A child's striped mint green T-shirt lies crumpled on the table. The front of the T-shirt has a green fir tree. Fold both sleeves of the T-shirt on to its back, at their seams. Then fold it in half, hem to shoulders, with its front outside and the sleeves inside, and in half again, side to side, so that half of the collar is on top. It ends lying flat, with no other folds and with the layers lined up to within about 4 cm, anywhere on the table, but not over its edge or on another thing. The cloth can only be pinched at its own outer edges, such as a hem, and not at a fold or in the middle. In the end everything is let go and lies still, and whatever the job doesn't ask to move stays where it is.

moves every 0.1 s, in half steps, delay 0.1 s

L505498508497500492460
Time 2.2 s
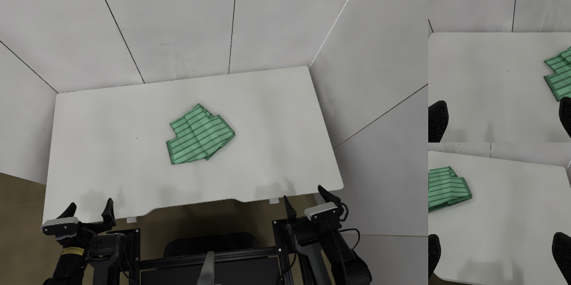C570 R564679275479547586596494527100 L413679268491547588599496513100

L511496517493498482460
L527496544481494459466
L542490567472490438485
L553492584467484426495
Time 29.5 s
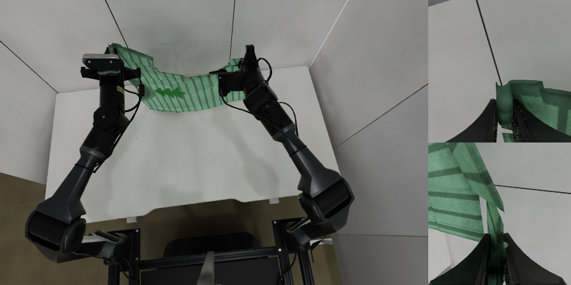C570 R521651371492549587494413549009 L428637369481509598596523516011

R491528602492500499492 L487522607
R494526592492500497492 L488520597
R496522566492500497492 L489518571
R499518546492500497492 L491514551
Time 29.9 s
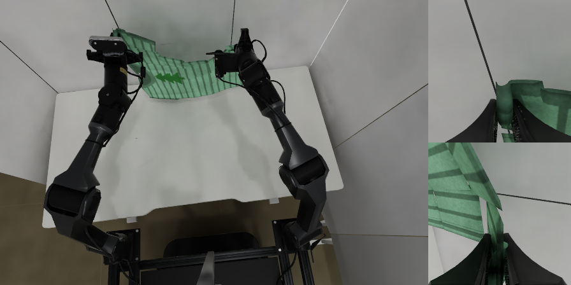C570 R518655389492552585494415552009 L427640387482509598596524515011

R501518516492500499492 L493512522
R504518496492500499492 L496512502496500498490
R506524470490500499492 L498520476494500498490
R507528450488500499492 L499528454492500499490
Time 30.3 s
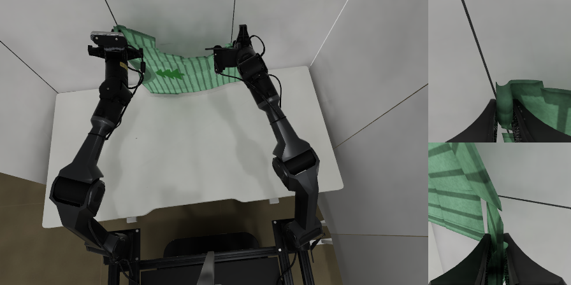C570 R519658390493556583492417555009 L426643388482511598596524515011

R507528426486500501492 L503532424490498497490
R506528410486498501492 L508534404490498497490
R507538392484498501492 L509544388486498497490
R508548384480500501492 L504554378482496499490
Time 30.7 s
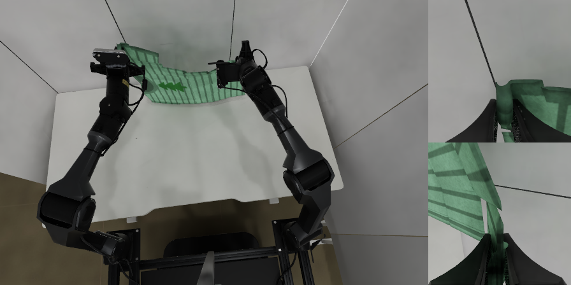C570 R521664375493564577492423563009 L429649373484518597596524512011

R507560386482500501492 L502566378476496498490
R507568390486500499492 L502576382474496496490
R507576394492500499492 L501588386470496496490
R505578396494500502492 L501594386468496498490
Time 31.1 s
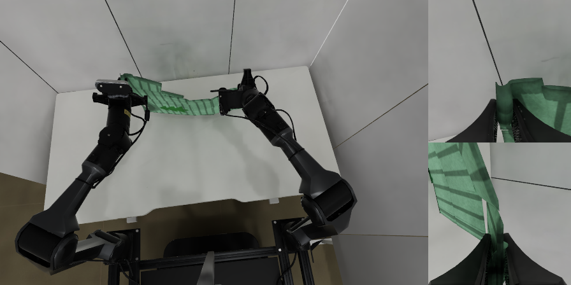C570 R523674357494571571491429570009 L430658354484529595597524509011

R505578398 L501596388468494498490
R505578400 L501596388468494498490
R505580400 L501598390468494498490
R504580402 L501600388466496498490
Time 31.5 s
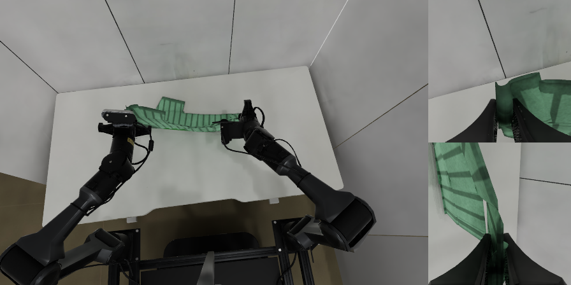C570 R524689336494572569491431572009 L432675332484546587597524505011

R502580402 L503600388466496498490
R502580402 L503602388466496498490
R502580402 L501602388466496498490
R504580402 L501602388466494498490
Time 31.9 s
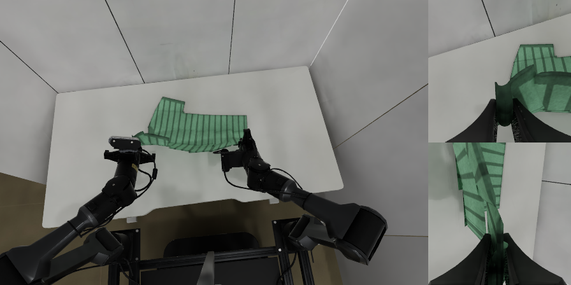C570 R524701321492572569491430571009 L434689315486559579597523500011

R508580402 L501602388466494498490
R512578405504506498492 L501602388466494500490
R514580407504508498492 L499602388466494500490
R514582407504508496492 L499602388466494500490
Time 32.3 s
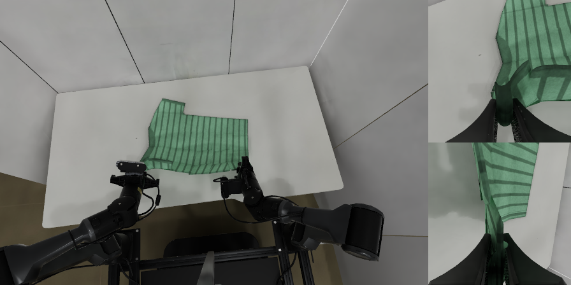C570 R523714303490572569491430571009 L436705296487573568598522496011

R513578419504508496492 L497594398468494500490
R513570431504506496492 L496588410472492500490
R513550453504506496492 L492568433478494503490
R514534471506504496492 L495550454484494503490
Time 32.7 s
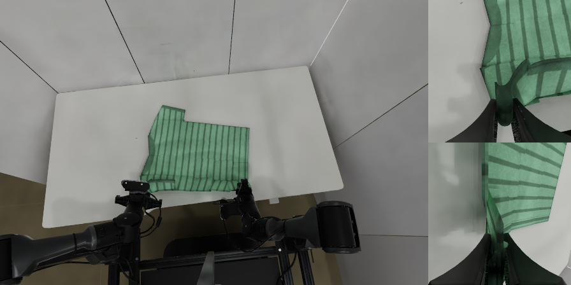C570 R523727288491572568492431572009 L437719281489582556598518494011

R513516491506504494492 L496532472490496503490
R514506503506504494492 L495520484494498506490
R513502509507502492492 L493512491496498506490
R513500509507502492492 L490510493496498506490
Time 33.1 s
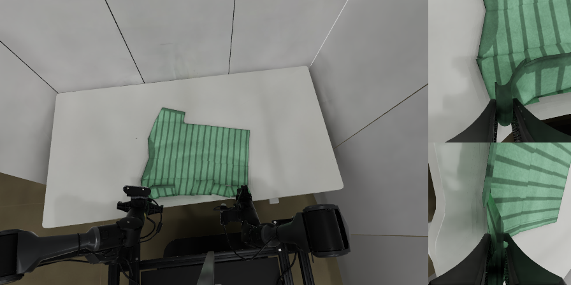C570 R523730284491573568493431572009 L437722277489585552599516494011

R513500509507502492492 L490510493496498506490
R513500509507502492492 L490510493495498508490
R512500507506502494492 L492508495496498506490
R508500505 L494504498
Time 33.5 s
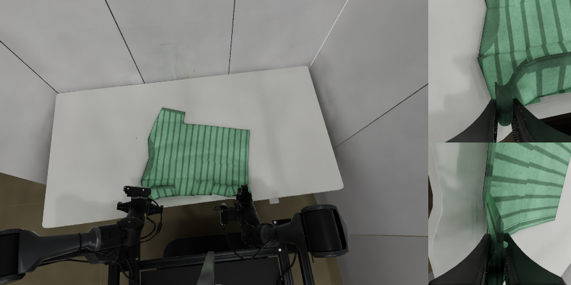C570 R524730285492571570492430571009 L437723276487585551598518495011

R504500502 L496502500
hold
hold
hold
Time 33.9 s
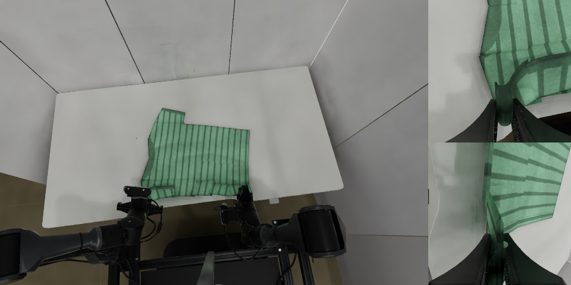C570 R525730285493570571492429570009 L436724276487585550598518495011

hold
hold
hold
hold
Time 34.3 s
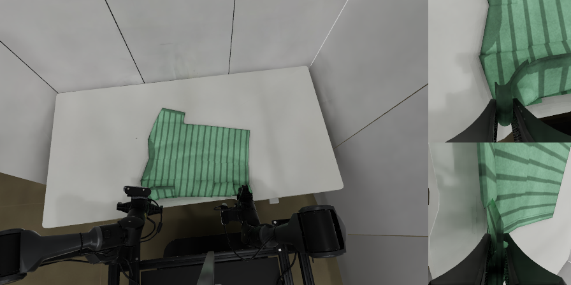C570 R525730285493570571492429570009 L436724276487585550598518495011

hold
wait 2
L500510502488500499490
L500518506478500499490
L503534510458502495490
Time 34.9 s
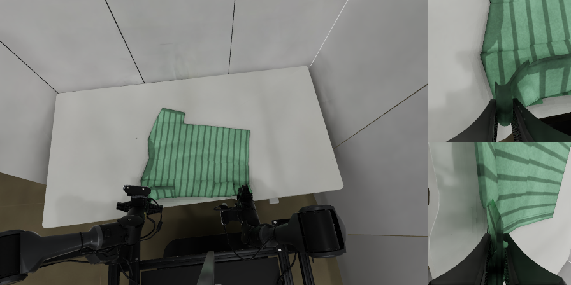C570 R525730285493570571492429570009 L435725276486587547598519495011

L509542515445502490490
L513550517437504488490
L513552517435506486490
L513554515433506486490
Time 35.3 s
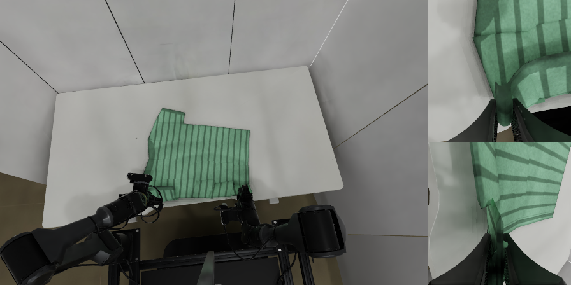C570 R525730285493570571492429570009 L434733277486598516598515491011

L511556513433504488490
L509542509449502491490
L506528502462502494490
L504512500480502495490
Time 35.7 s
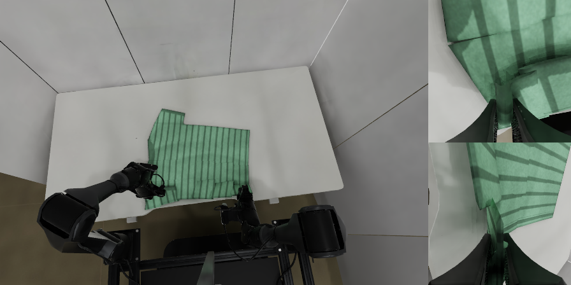C570 R525730285493570571492429570009 L435741278492598482599506486011

L504502500492502497490
hold
L502496500
L502496500
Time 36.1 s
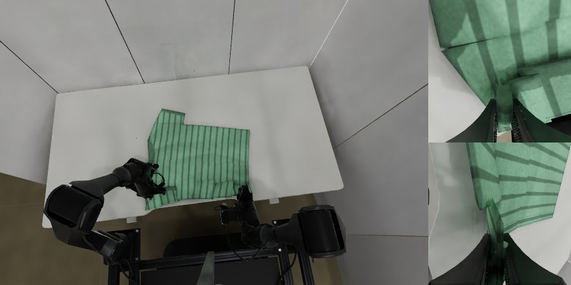C570 R525730285493570571492429570009 L435743278493597476599504485011

L502496500
L502496500
hold
hold
hold
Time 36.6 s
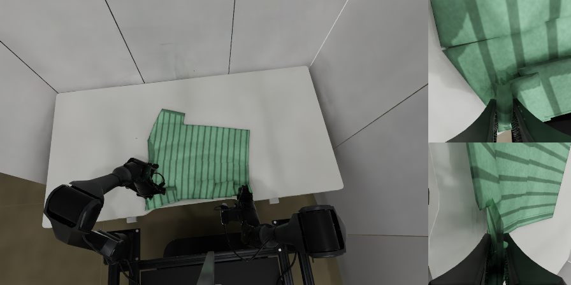C570 R525730285493570571492429570009 L435742278493597476599504485011

hold
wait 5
R500500500500500500540 L500500502500500500531
R500500500500500500540 L502500502500500500531
R500500500500500500531 L500500500500500500523
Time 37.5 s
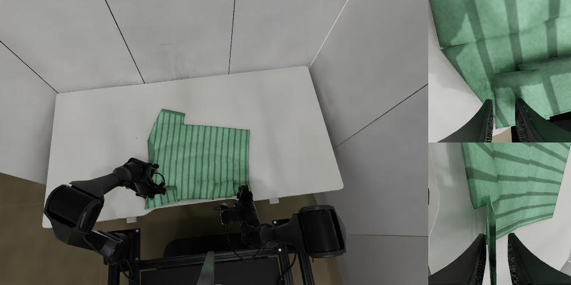C570 R525730285493570571492429570028 L436742278493597476599504485028

R502500500500500500511
hold
hold
hold
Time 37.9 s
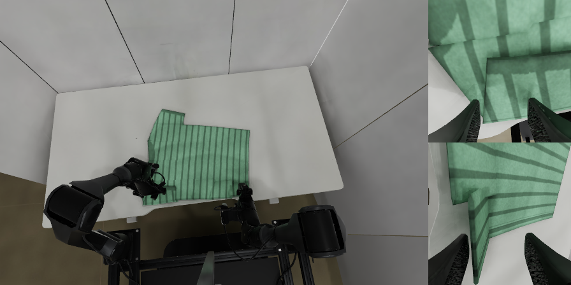C570 R525730285493570571492429570049 L436742278493597476599504485042

hold
R501486490500496500500 L500482502
R501470478500492500500 L502466504
R532444494486506505500 L507438543508474497500
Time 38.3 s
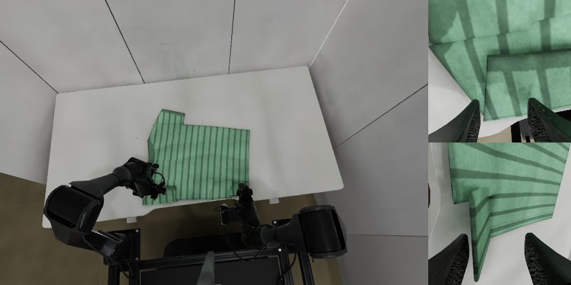C570 R525729284492570571491429570049 L436741278493597475599504485042

R563426518469522510500 L515418581516450493500
R589434554461544515500 L520434622521430491500
R595450578461554519500 L523458642521424489500
R586462590462556528500 L522480654519424487500
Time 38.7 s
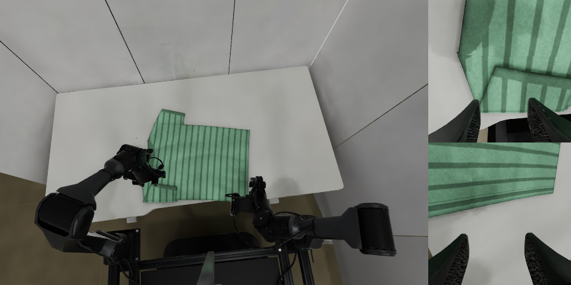C570 R539718291503581558514442580049 L440730296503599485599499516042

R546472563476532525500 L513494601509448493500
R543468571480532531500 L513498605509450491500
R551462585484536537500 L516498623511444489500
R562456600483538541500 L520496650513434485500
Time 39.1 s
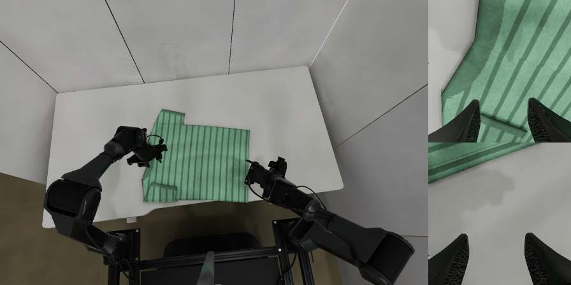C570 R553715303506591542544460580049 L443729315512599493589492546042

R552462594490528533500 L522494660513430483500
R545468583496522526500 L521496662511430481500
R532474562503514514500 L521496662510430477500
R523480544504510506500 L520496660508432476500
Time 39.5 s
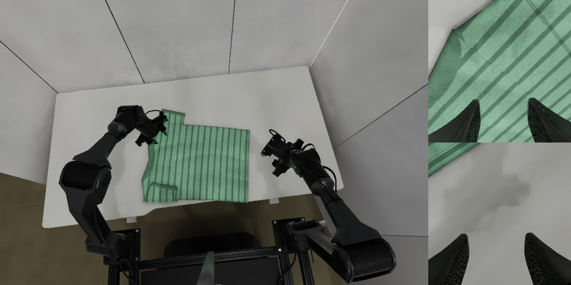C570 R561711315498594534562474574049 L448728343522597507563480575042

R512486529506504502500 L520498658506434474500
R505488520506502502500 L520500658506436472500
R501488516506500502500 L519532632498442474500
R499488516506500502500 L517562605492446473500
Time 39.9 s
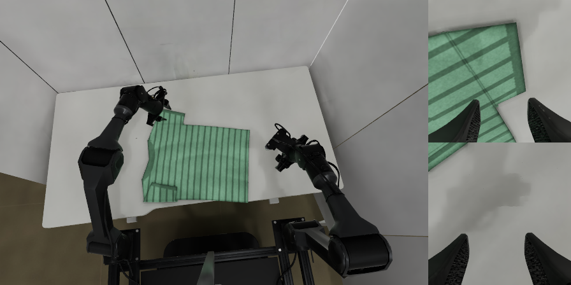C570 R563710316498594534564475573049 L452729370530593520530471591042

R499488516506498502500 L512580559485462481500
R499490516506498500500 L508584529483474487500
R499492514 L503562510486486493500
R499494510 L499540508492492495500
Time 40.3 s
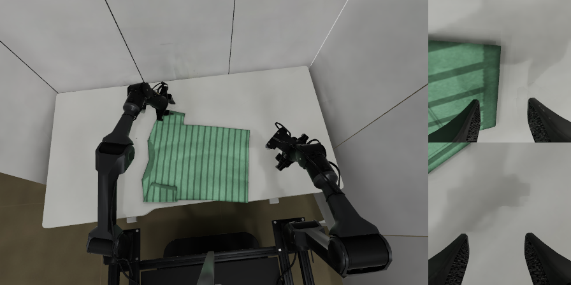C570 R563710317497594535564475573049 L454742377535592517512477597042

R499496508 L498522506
R500496506 L496520502
R500498504 L494520500
L492522497
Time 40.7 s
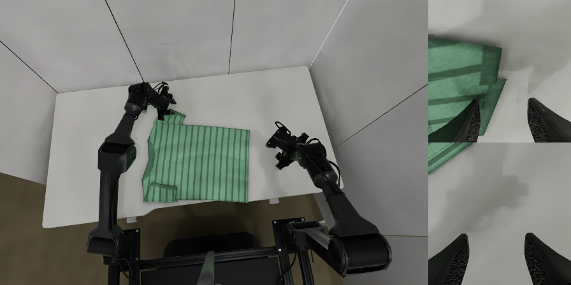C570 R563709318497593536564474572049 L455742378536592518510477597042

L492522497
L492522497
L494520498
L494518496
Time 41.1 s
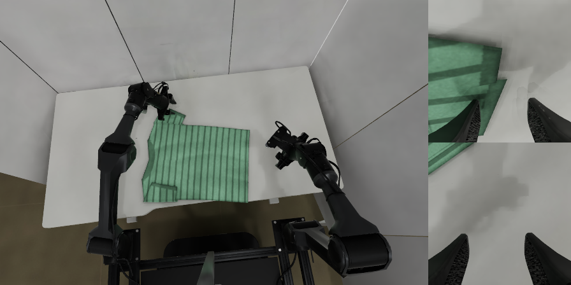C570 R563709318497593536564474572049 L455742378536592518510477597042

L496518496
L496516496
L496516494
L496516494496502502460
L497514492496502502460
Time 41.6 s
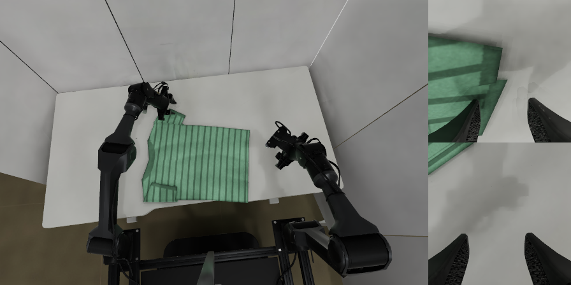C570 R563709318497593536564474572049 L455743378536592518510478597034

L496512494498500502474
L496510496498500502488
L500510494498500502488
L498510494498500502488
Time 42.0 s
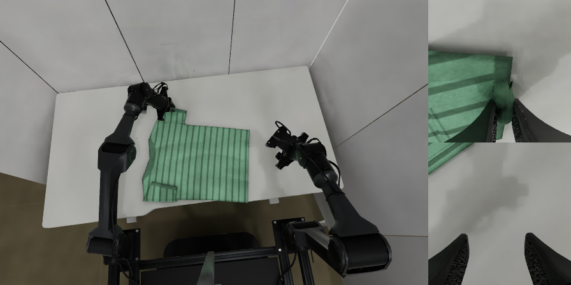C570 R563709318497593536564474572049 L454743378536592517509478597013

L498510494
L500508494
L500508494
L500508494
L500508494
L500508494
L500508494
L500510494
L499496486500504500490
L497482478502506498490
L498452476514508505490
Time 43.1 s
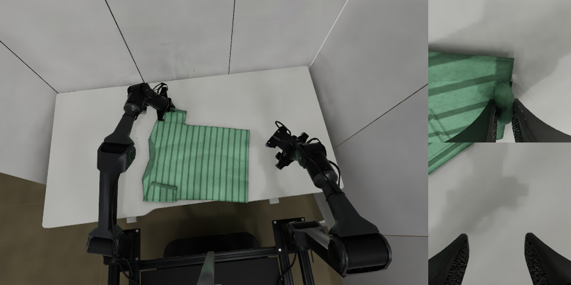C570 R563709318497593536564474572049 L454743375536592516510479597012

L499422480523510512490
L499398482533508518490
L505374484541508519490
L506374474545504519490
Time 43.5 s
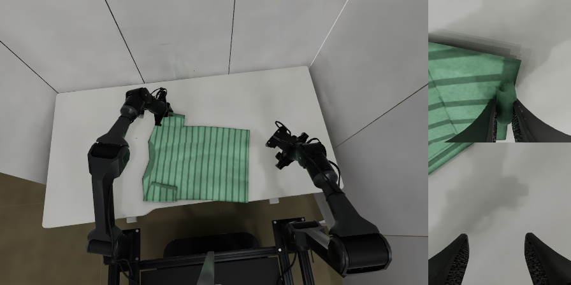C570 R563709318497593536564474572049 L453738369531593520514475596012

L502384464547502517490
L499416450551490511490
L498442440554480504490
L500480446552478495490
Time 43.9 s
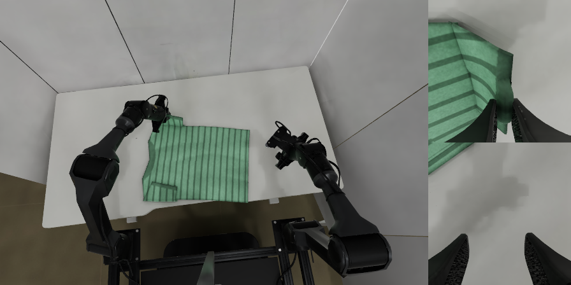C570 R563709318497593536564474572049 L452727358520589541516456588012

L503508458549480491490
L506518474543486489490
L509520483537490486490
L508504495531494490490
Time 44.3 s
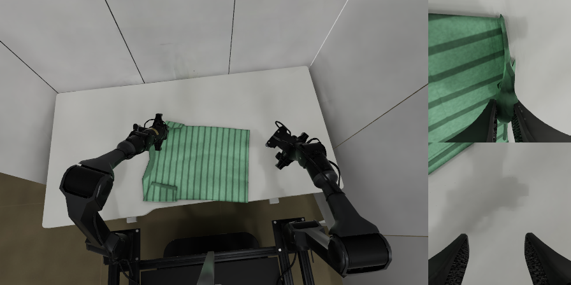C570 R563709318497593536564474572049 L451735348518579558506440580012

L508496505525494492490
L507486511518498495490
L509480513512500497490
L509478513508500497490
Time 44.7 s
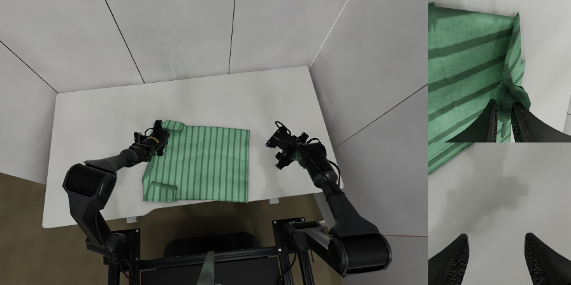C570 R563709318497593536564474572049 L451737348518574564502434575012

L509478511508500499490
L509478511508500499490
L507478511508502499490
L505480510506502498490
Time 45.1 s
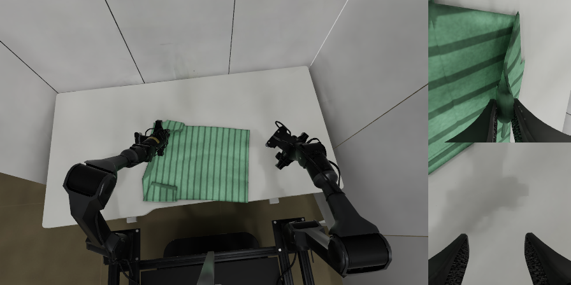C570 R563709318497593536564474572049 L451737348518574565501434575012

L503482510506500498490
L503484508
L501484508
L502488506
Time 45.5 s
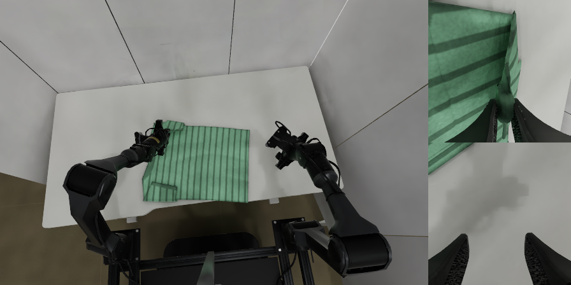C570 R563709318497593536564474572049 L451736348519573566502433574012

L502492504
L502496502
hold
hold
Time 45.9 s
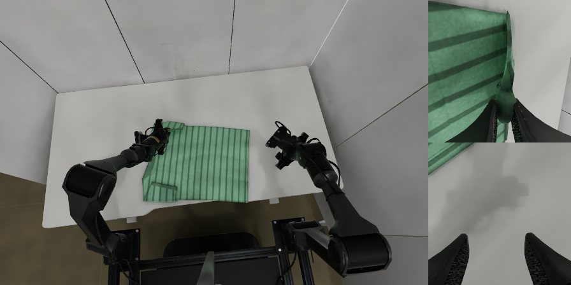C570 R563709318497593536564474572049 L452735349519572567502432573012

hold
hold
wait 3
R514500499500506500500 L500500502500500500539
R528500500500512500500 L500500502500500500539
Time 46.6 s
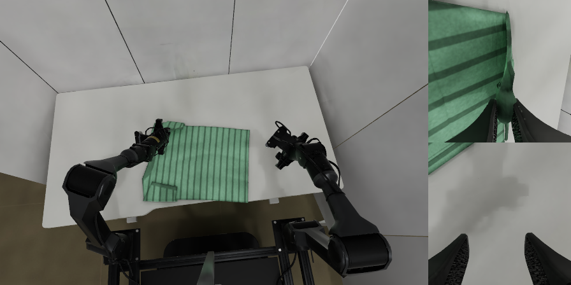C570 R563709318497593536564474572049 L452735349519572567502432573016

R558500498500524500500 L501484490500504500529
R582500495500534500500 L504472476500506500509
R583500493500534502500 L548464465495528510500
R571500493500530502500 L593468454489548521500
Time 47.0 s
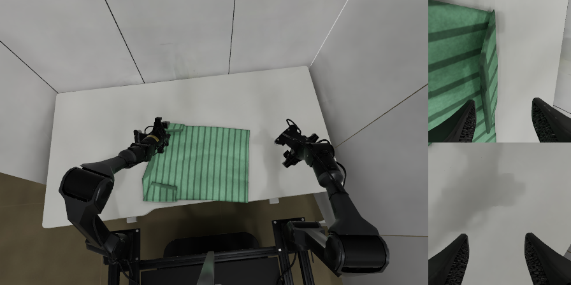C570 R572709318503593536573473563049 L453730349521570568502430571049

R546500495500520502500 L633490461486564533500
R530500496500514502500 L652504474485568539500
R514500497500508502500 L656518474487568545500
R506502498 L653534466487566551500
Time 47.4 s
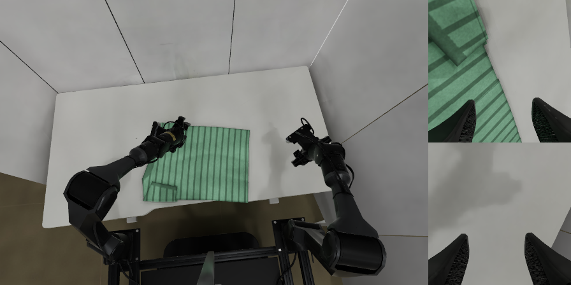C570 R581709318507593536580473554049 L476725344532576556537435567050

L643538451488564553500
L640534443492564556500
L633528429496564556500
L628524418498564558500
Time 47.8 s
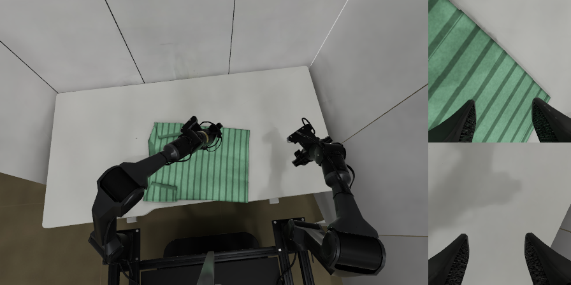C570 R581709317507593536580473554049 L507727336529587541577454544050

L614524405502562560500
L607524395504560560500
L580550405504552560500
L560574418504546558500
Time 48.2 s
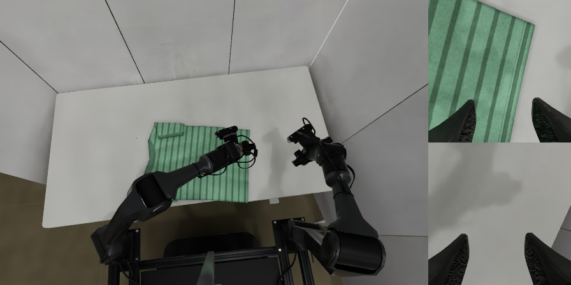C570 R581709317507593536581474553049 L526729321519592535596475514050

L519594455501532548500
L491602485499520540500
L478582505498508528500
L477560511499504520500
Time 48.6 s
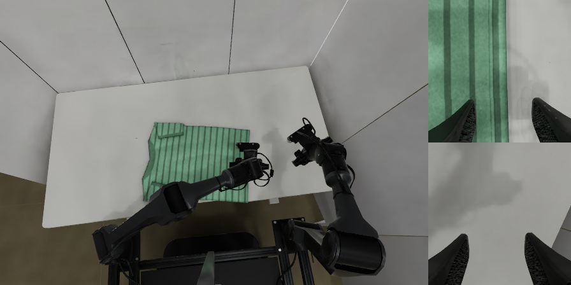C570 R581709317507593536581474553049 L533741312506594533600496494050

L479534509501500512500
L481518509501498510500
L482514507501498508500
L482514507499498508500
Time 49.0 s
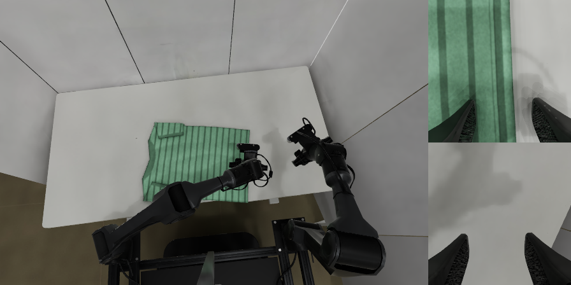C570 R581709317507593536581474553049 L533745313504594533600499492050

L482516505499498508500
L480516505499496508500
L484514505499498508500
L486512503500498506500
L490510501
